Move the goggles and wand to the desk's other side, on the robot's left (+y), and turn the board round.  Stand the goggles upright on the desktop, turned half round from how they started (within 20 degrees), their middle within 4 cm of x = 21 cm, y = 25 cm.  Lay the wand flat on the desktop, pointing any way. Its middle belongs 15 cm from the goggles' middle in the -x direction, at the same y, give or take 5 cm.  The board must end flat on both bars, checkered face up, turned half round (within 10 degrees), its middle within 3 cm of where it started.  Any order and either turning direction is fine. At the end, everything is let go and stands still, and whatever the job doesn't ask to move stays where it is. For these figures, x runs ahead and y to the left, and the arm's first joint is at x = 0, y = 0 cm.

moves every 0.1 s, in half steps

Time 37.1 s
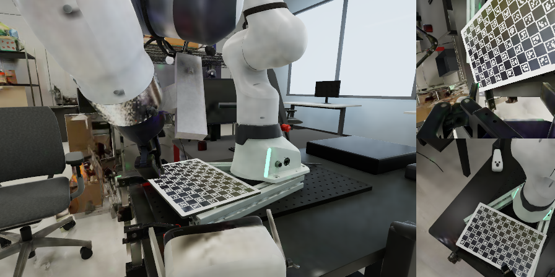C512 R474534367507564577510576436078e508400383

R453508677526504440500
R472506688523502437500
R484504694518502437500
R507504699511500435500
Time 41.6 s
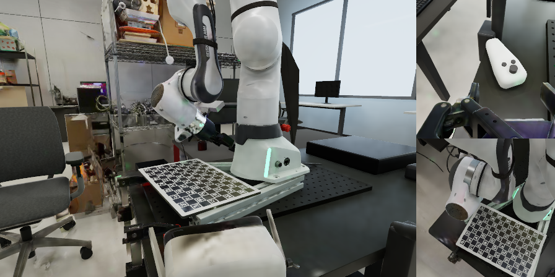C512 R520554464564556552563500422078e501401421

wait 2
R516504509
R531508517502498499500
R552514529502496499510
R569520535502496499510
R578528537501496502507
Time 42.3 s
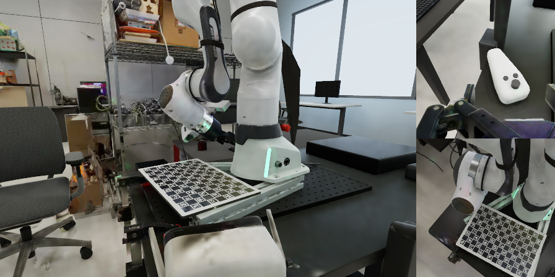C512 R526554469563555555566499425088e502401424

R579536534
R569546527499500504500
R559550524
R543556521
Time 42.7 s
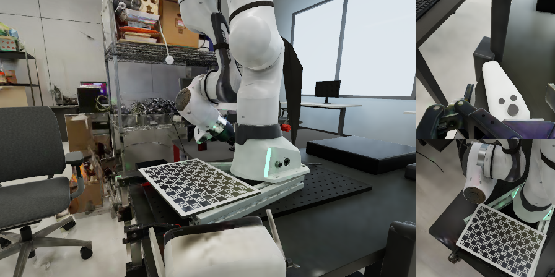C512 R536557473562555556567499426088e500403430

R531560521501500502500
R520562521
R515564520
R514562516
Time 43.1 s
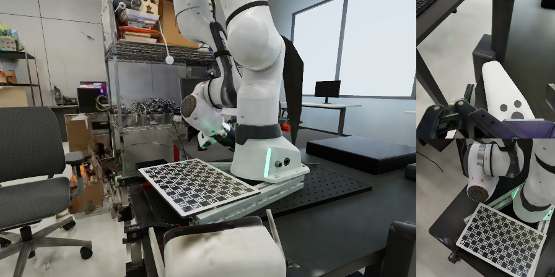C512 R539562476561555557568500427088e494409434

R513560514
R511550509
R510540503
R506532500
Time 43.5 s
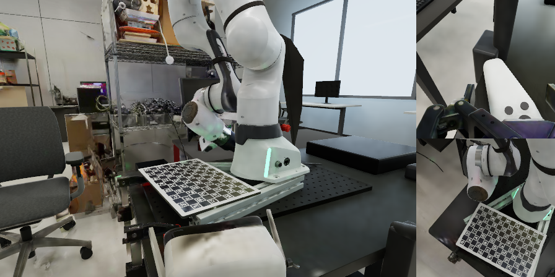C512 R540566478562554557568499427088e489413438

R504526499
R501524497499504504460
R501522497499504504460
R502522495499504504460
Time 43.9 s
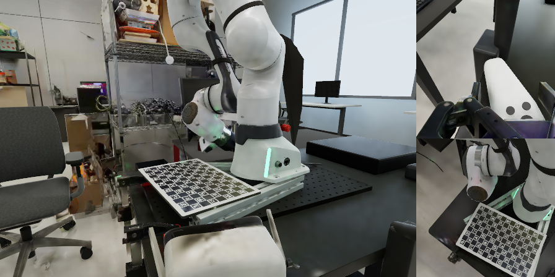C512 R540566478562554557568499427069e488414438

R502522495499504504460
R504522494499502504460
R502522495499502504466
R502522495499502504469
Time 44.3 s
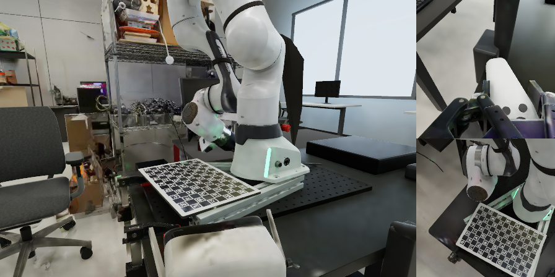C512 R540566478562554557568499427051e488414438

R504522494499502504469
R504522494499502504470
R504522494
R504522494
R504522494
R502522495
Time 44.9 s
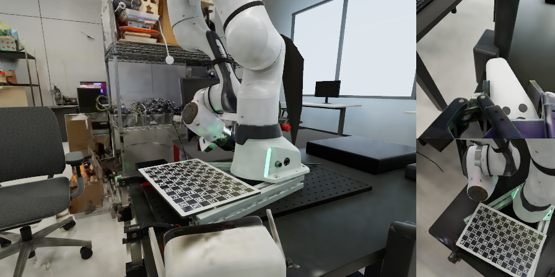C512 R540566478562554557568499427051e488414438

R502522495
R502522495
R502522495
R502522495
R502522495
R502522495
R502522495
R502522495
R497506491499504504490
R488492485499506504490
R464470476499514504490
R441448465498520505490
R400432456497518503490
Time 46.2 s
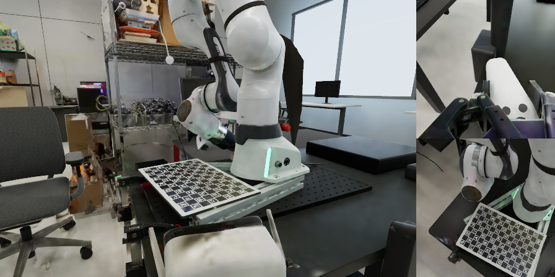C512 R536564476565555552562500422051e491411435

R371424451498512505490
R350426444498492505490
R342432440498476505490
R341440430498458505490
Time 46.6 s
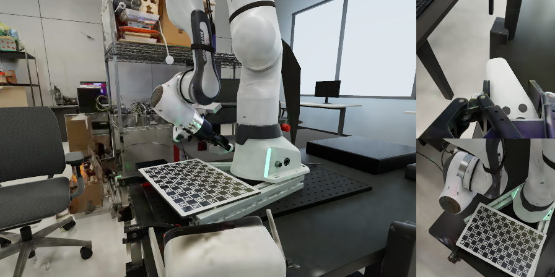C512 R513556469561558553565501424051e499402423

R341446419498448505490
R348450404495442504490
R358452390495440504490
R372454375494440502490
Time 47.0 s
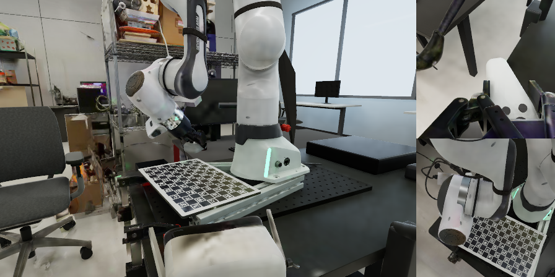C512 R489551456541562567584502446051e504398412

R383454365494440502490
R402456352494440502490
R412456344494438502490
R432458333494438500490
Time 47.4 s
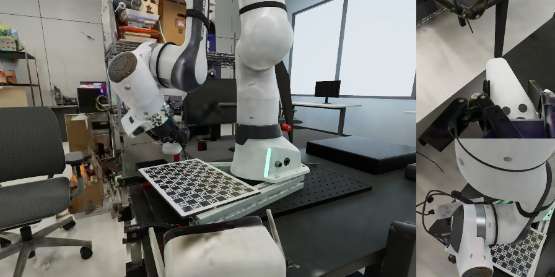C512 R472546434517566573597503475051e511396403

R444458327494438500490
R466460321494440500490
R480460319495440498490
R500462316495440498490
